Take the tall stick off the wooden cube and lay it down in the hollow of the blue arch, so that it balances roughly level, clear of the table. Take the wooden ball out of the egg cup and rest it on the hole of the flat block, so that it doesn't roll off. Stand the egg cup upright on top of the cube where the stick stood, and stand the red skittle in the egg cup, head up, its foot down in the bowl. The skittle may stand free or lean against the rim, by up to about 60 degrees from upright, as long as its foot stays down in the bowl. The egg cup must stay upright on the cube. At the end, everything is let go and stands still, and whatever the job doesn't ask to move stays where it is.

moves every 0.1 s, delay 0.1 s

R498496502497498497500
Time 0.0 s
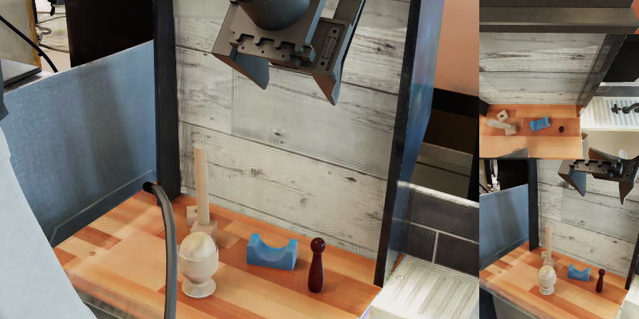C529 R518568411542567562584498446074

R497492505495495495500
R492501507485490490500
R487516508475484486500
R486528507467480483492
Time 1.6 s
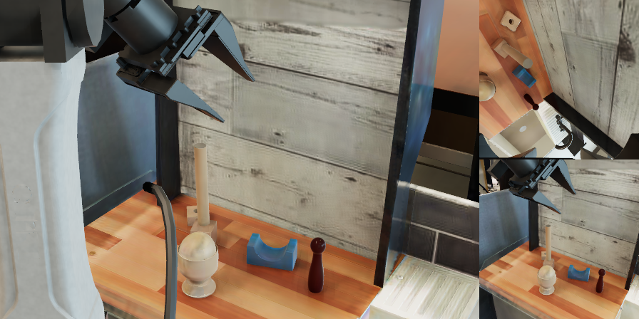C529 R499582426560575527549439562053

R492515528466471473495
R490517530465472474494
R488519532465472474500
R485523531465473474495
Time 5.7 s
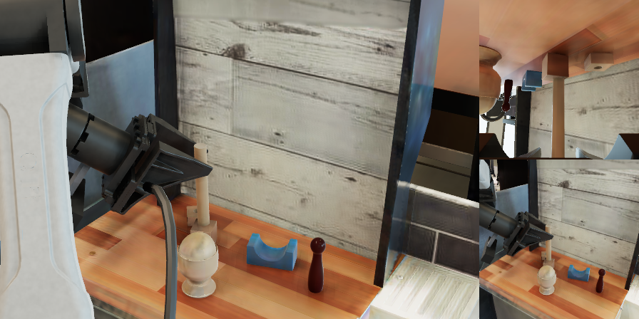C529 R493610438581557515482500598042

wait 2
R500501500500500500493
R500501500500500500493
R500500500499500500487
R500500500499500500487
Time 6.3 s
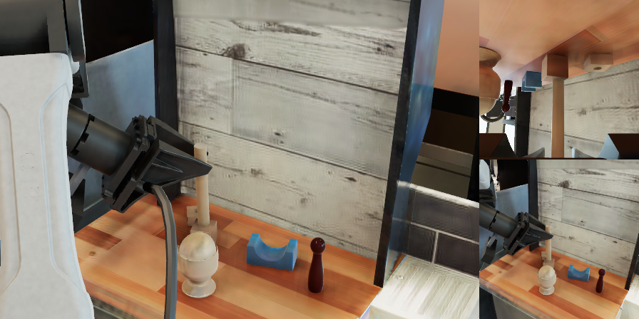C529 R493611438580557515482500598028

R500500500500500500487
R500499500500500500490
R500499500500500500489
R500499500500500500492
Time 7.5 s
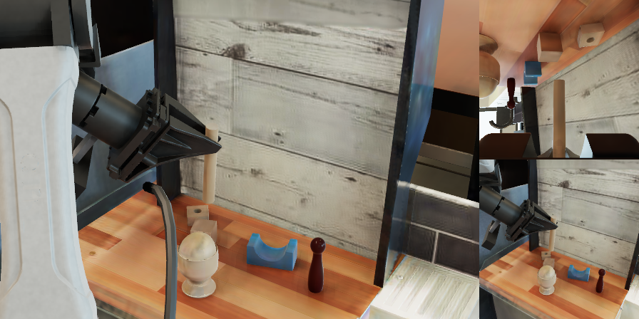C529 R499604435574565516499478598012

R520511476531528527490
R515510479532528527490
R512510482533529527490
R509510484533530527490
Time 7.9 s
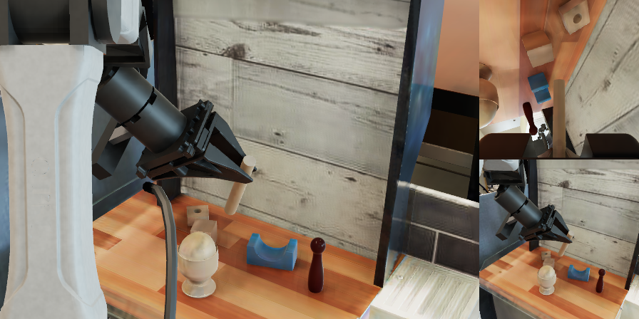C529 R506611428560578516534456583012

R506511487532530527490
R503511489532530527490
R501509492532529528490
R499508494531529528490
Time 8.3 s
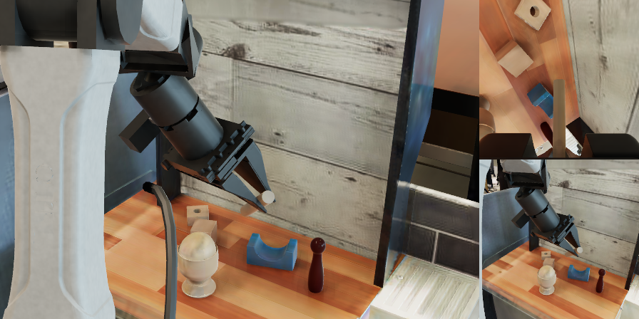C529 R509617425545586524568449552012

R497505497531529528490
R496504499531529528490
R494502501530528529490
R494500502530528530490
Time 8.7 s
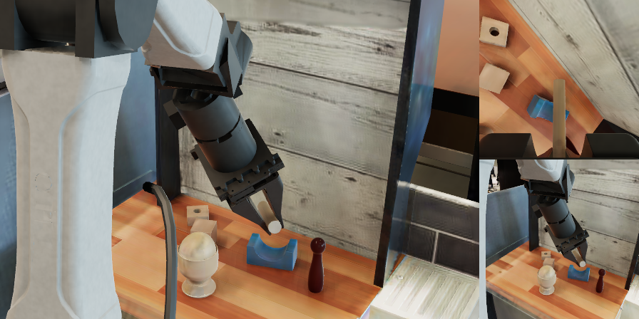C529 R512622424532587537591461514012

R493497504530527530490
R491494504530526531490
R489503503521519525490
R488512501512512519490
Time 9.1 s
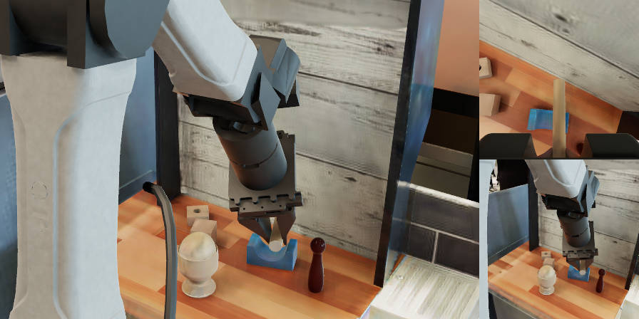C529 R513624425522582553597487480012

R490510502506506511490
R493507501503503507490
R496504500502502504490
R499501500502502502490
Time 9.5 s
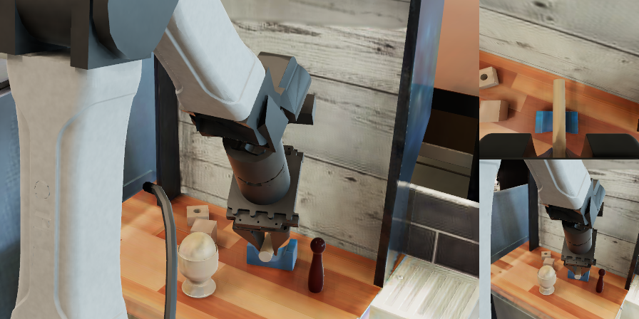C529 R510626425517581556597496476012

hold
hold
hold
hold
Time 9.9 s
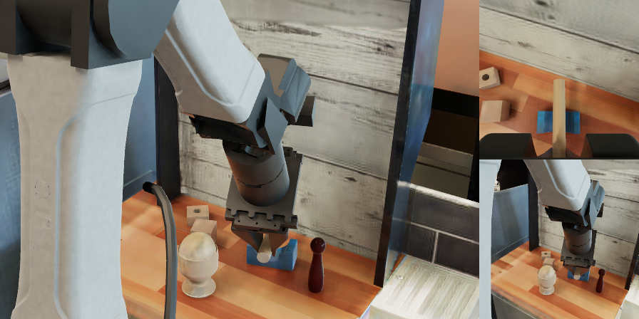C529 R510627425516581556597497476012

hold
hold
hold
hold
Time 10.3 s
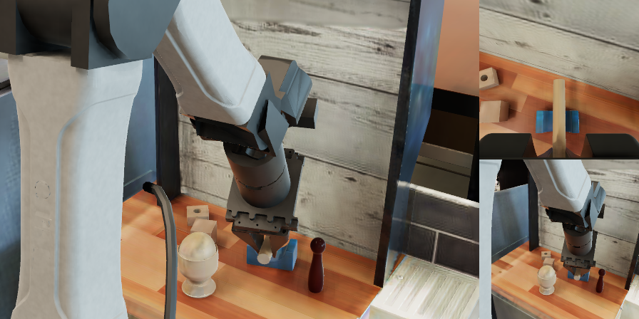C529 R510627425517581556597498474012

R500501502
R500504502
R500511502499500501490
R498519500498500502490
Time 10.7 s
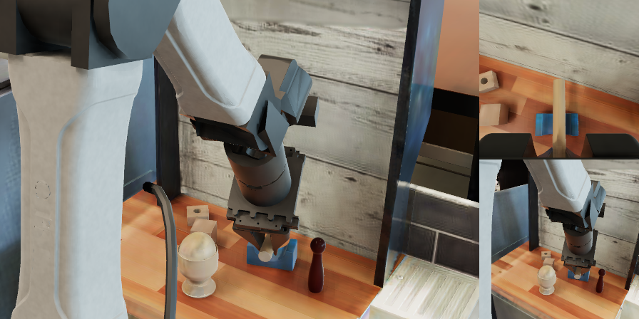C529 R511627426517580558597498474012

R498519499497500502490
R498515498
R499509499
R499507500
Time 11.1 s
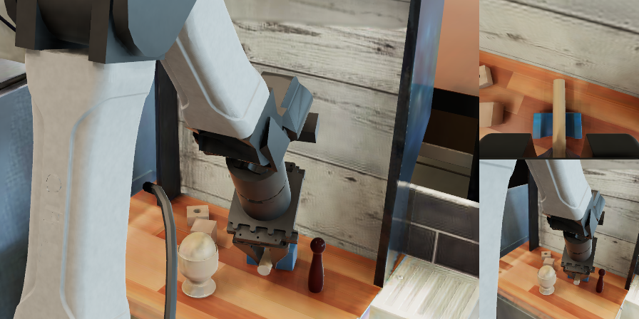C529 R510632426516581556597499474012

R499506499
R499505499
R499504499
R499503500
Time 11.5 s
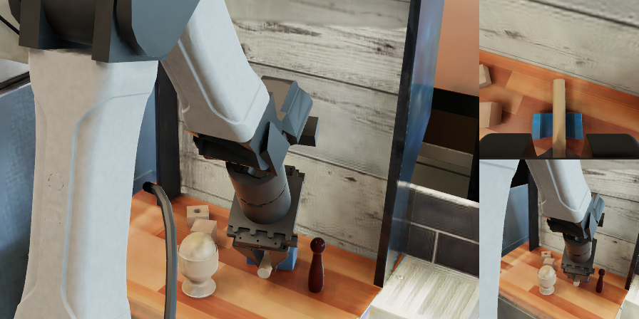C529 R510633426516581556597499474012

R499503500
R499503500
R500502500
hold
hold
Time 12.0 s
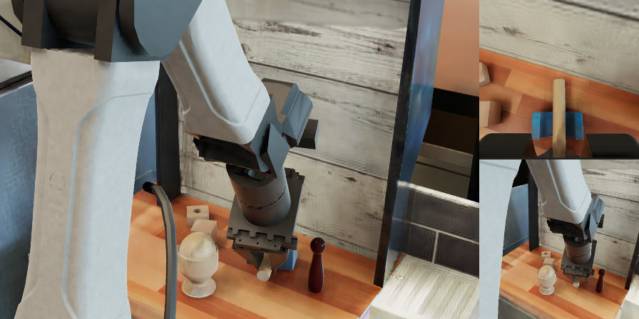C529 R510634425516582555597499474013

hold
R500500501500499500518
R500500501500500500518
R500500501500500500516
hold
R501488501501500499500
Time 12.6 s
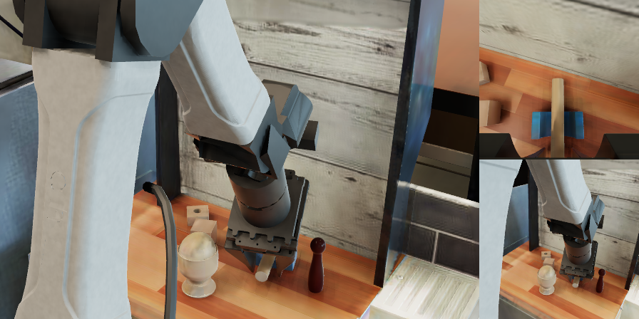C529 R510634425516582555597499474030

R501478500503500498500
R502459503505500497500
R505440508508499496500
R497433510507498496511
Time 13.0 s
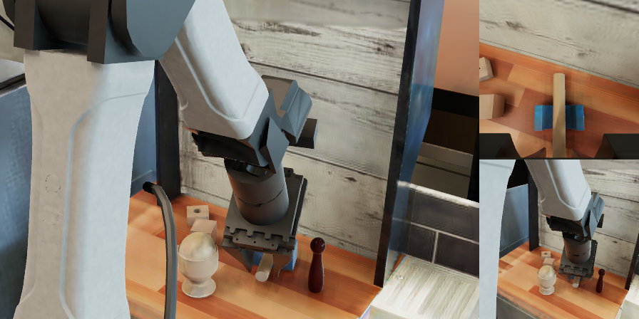C529 R509629422515583553597500474030

R490432512506497496511
R480436508504496497516
R471441505503496497509
R460460495500497498514
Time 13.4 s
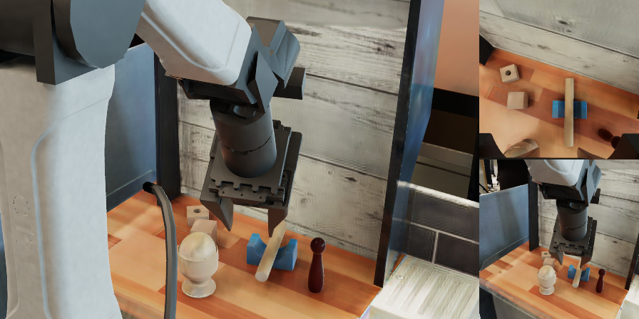C529 R501614422510585552598501479053

R453478487499499498507
R468497490498501498505
R486514491496503499500
R500516492496504499500
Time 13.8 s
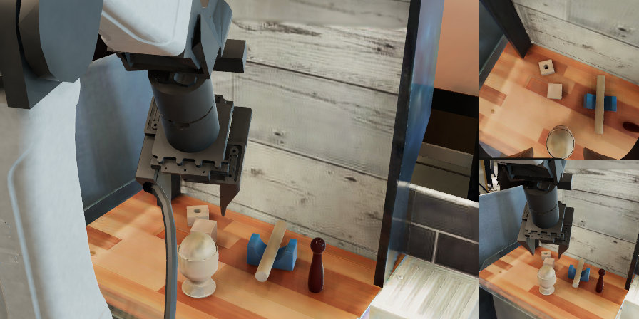C529 R488611420508585551599501484061

R503512494497503498500
R503507495498502498500
R503504496499502498500
R503504496
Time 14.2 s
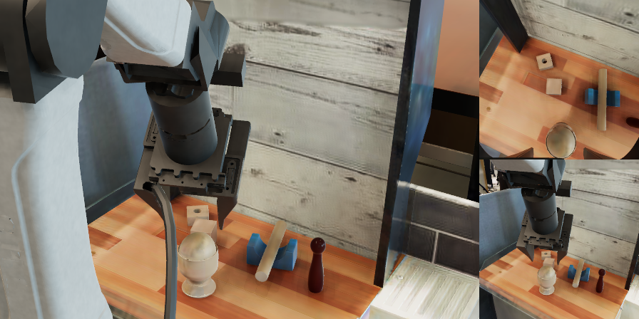C529 R488613420509586550599500483061

R503504495
R503503496
R502503496
R502502497
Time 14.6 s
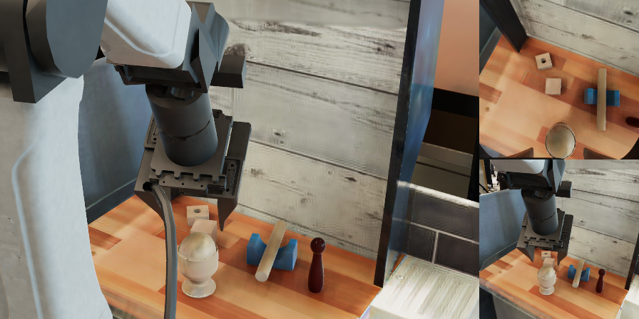C529 R489614420510586550598499482061

R501501498
hold
hold
hold
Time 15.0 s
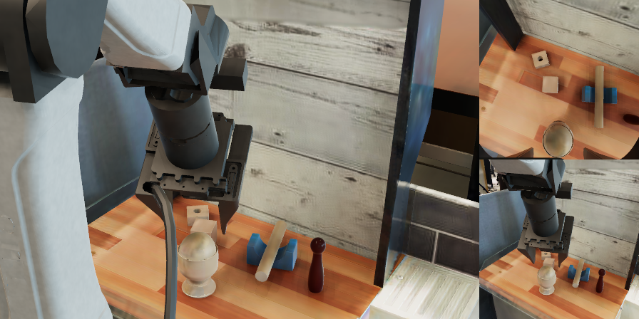C529 R489614419511587549598498481061

hold
R500503500499500500500
R500507501
R500513503498499500500
R499519503497499501500
R499517501496499501500
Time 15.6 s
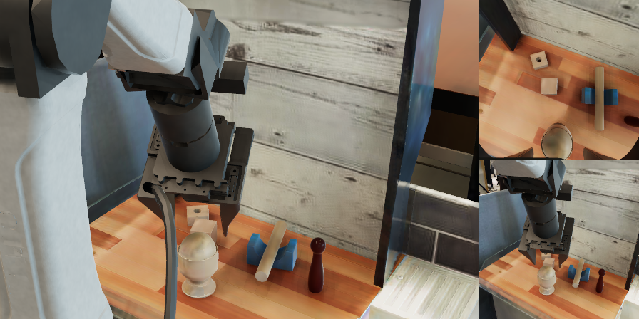C529 R490617420511587548598498481061

R498512500497499501500
R498506501
R499505501
R498504500
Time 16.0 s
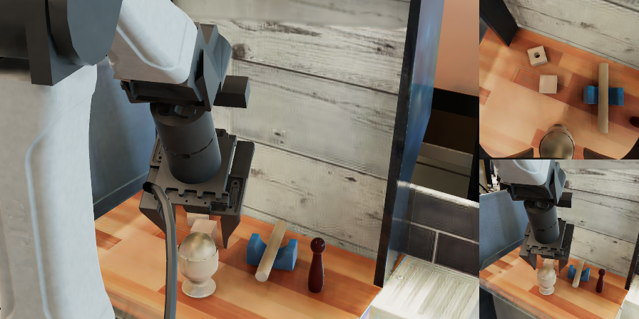C529 R490620420511588547598498481061

R498504499
R498503500
R499503500
R499502501
R499502500
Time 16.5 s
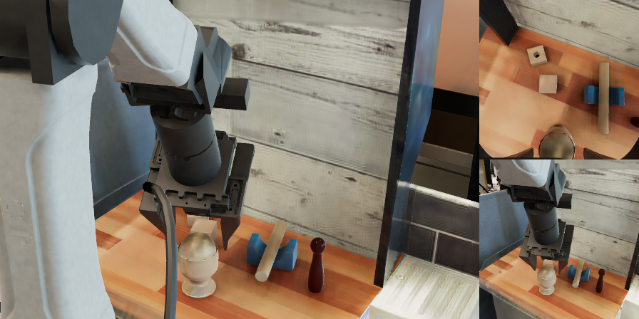C529 R490621420511588546598498481061

R498502500
R499500501
hold
R499500501500499500495
R499500501500499500495
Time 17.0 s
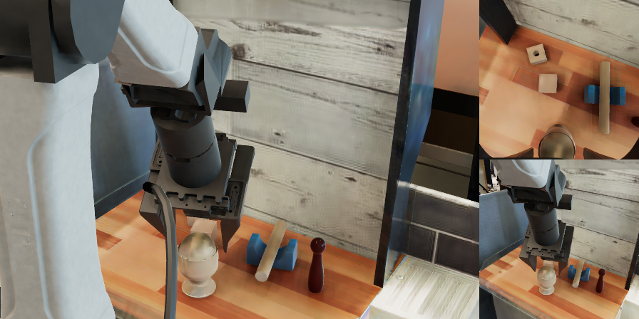C529 R490621420511588546598498481056

R500499501500499500490
R500499501500499500490
R500499501500499500490
R499499501500499500490
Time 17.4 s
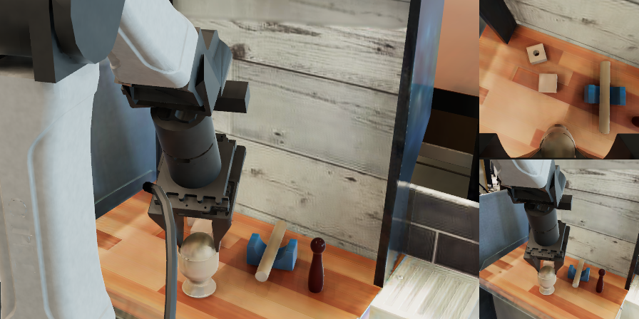C529 R490622420511588546598498481043

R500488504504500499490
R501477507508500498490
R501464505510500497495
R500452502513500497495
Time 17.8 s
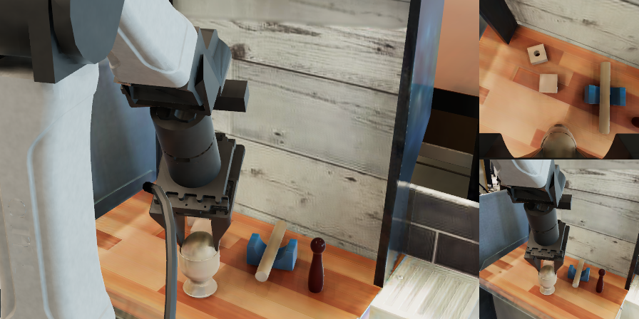C529 R490619420511587548598498481037

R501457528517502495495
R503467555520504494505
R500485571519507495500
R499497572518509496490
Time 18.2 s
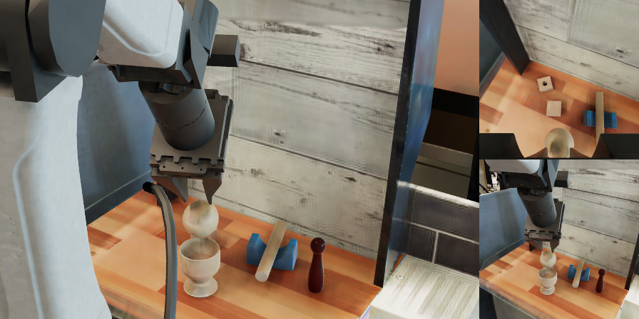C529 R489608435515574565598496482033

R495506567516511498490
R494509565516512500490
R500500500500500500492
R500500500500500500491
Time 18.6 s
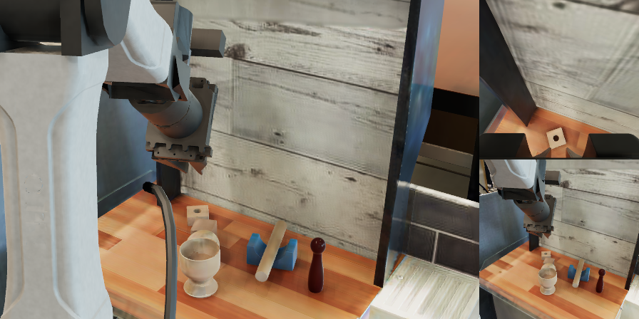C529 R486615452519567572597497477002

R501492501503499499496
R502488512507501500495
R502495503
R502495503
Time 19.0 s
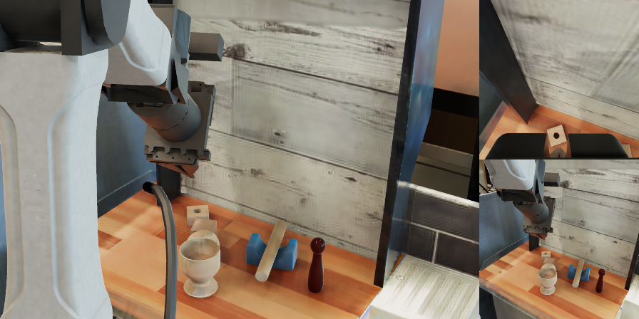C529 R486613451520566573597496477000

R504490506502500500507
R505486508502500500507
R507489503498498500515
R507494498495496500511
R509499492493495500516
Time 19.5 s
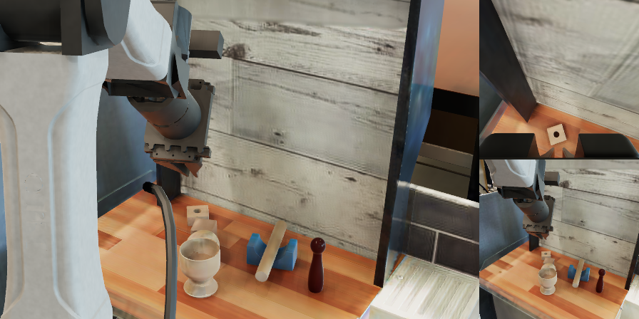C529 R486614450518569570598495479016

R510501489492494500509
R509500489492494501517
R508499490492493502510
R507498490493493502517
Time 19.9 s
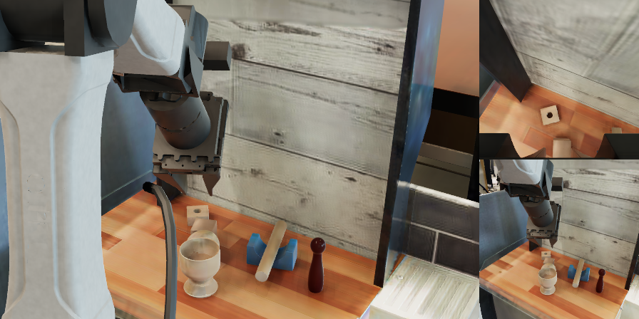C529 R489618443513579560599494486040

R506498489493493502510
R505500488492493503518
R505500488493493504510
R504508490495495503507
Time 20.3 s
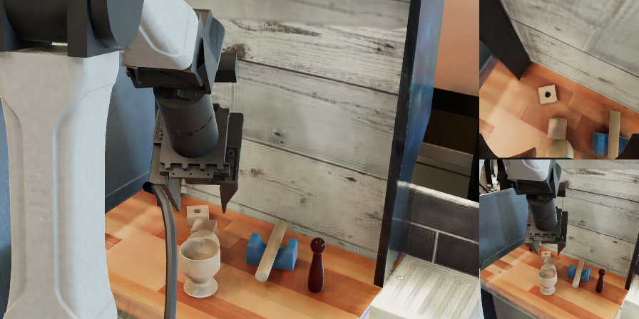C529 R489620436508585552600496492062

R501517489496496503500
R500516492497498502500
R500515492498499502500
R501510494
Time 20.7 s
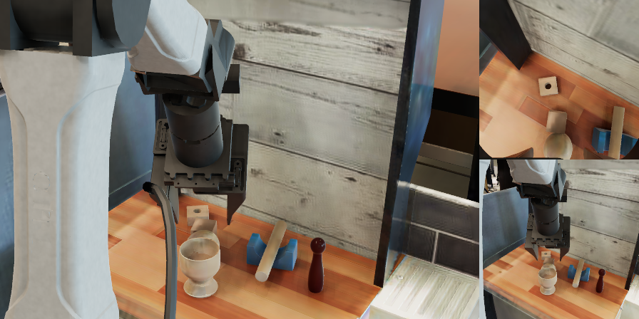C529 R489624435505586550600497495061

R501507495
R501506495
R501506494
R501506494
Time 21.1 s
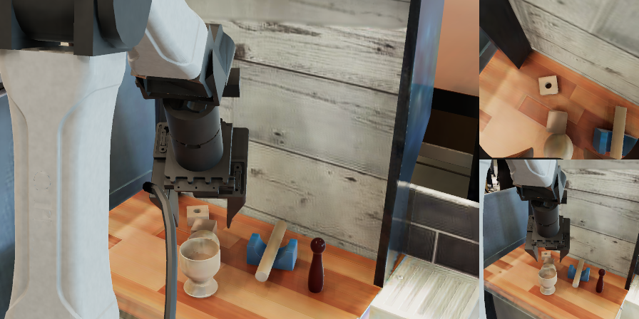C529 R489624435505586550600497495061

R501506495
R501504496
R501503498
hold
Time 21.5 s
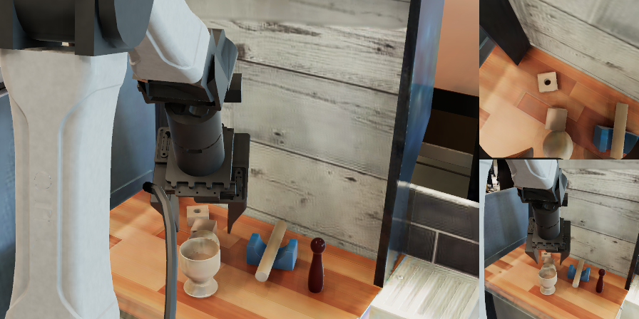C529 R489625434504587549600498495061

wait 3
R500504500499500500500
R500507501
R499514502498500499500
R499518503
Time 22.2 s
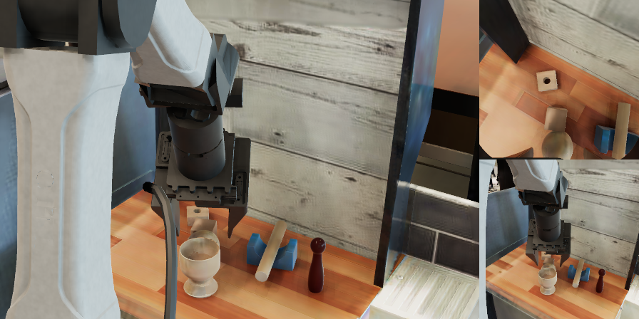C529 R490628434504587549600498495061

R499516501
R500511499
R500506499
R500503501
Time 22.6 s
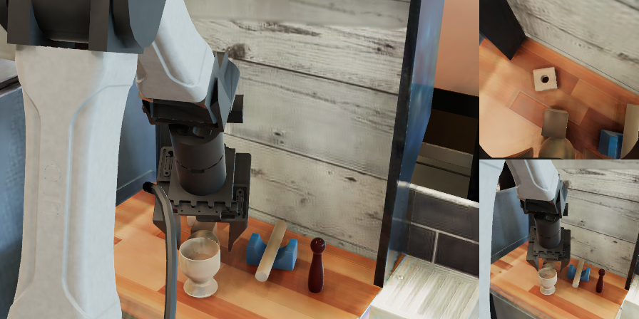C529 R490632434504588548600499495061

R500502500
R500502499499500499500
hold
hold
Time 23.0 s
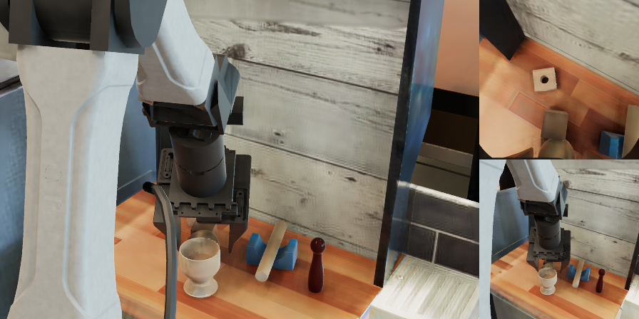C529 R490633434504588548600499495061

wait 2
R500500501499500499495
R499500501499500500495
R499500501500500500490
R500498502500500500490
R500497502501500500490
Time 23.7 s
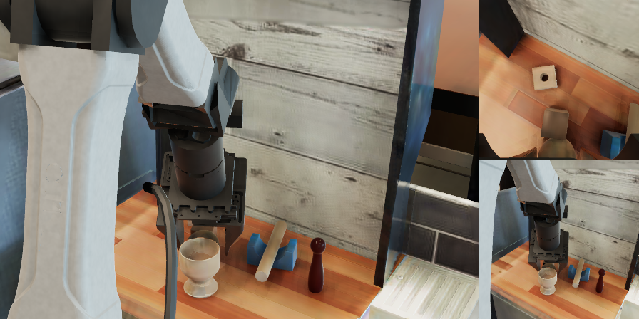C529 R489634434504588547600498495042

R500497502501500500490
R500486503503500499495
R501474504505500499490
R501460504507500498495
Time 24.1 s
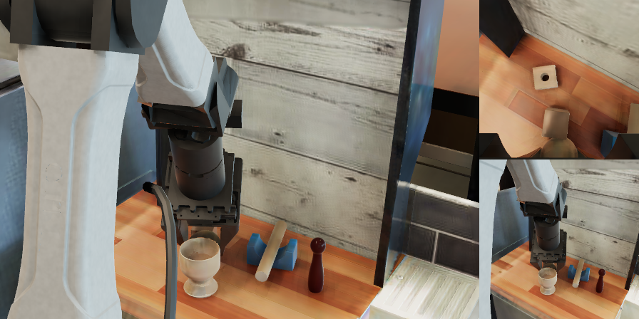C529 R489634432504589545600499495040

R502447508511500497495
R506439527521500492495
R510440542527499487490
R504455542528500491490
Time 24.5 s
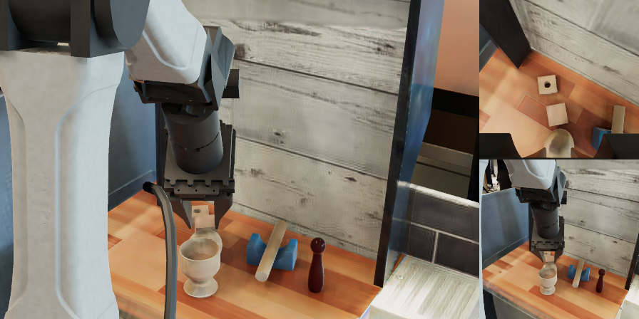C529 R490619440509580560600493495031

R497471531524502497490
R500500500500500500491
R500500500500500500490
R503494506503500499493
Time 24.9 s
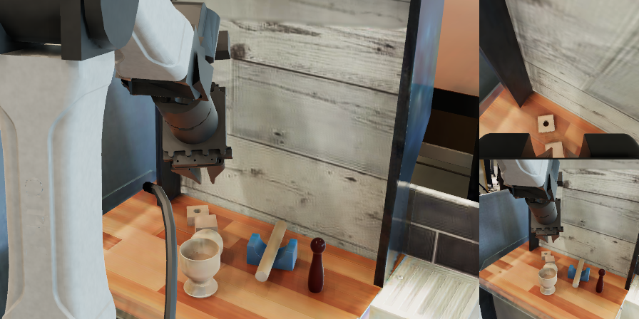C529 R490616445511573568599490495005

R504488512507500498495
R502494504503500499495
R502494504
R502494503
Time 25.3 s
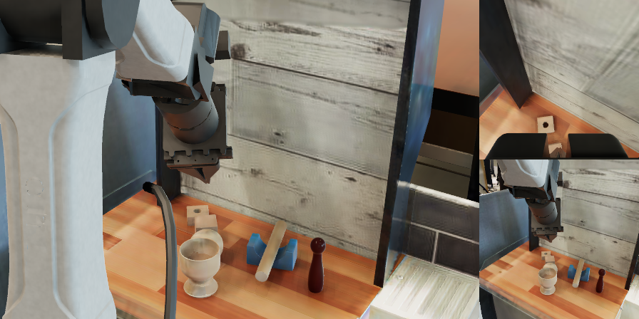C529 R490613448512569572599489494000

R502495502
R502496502
R501496501
R501497500
